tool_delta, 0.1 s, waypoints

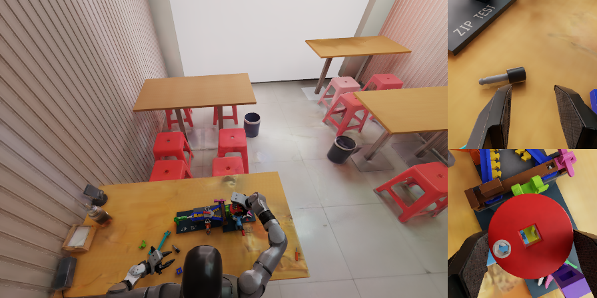R 35 952 438, -54 82 16, 27 -1 96, 66. L -291 1045 237, 72 48 50, 58 -3 -81, 35. Camera 1085, -2 74 67, 100 3 0

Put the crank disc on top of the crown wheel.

R495513509503497498487 L469479441535507482501
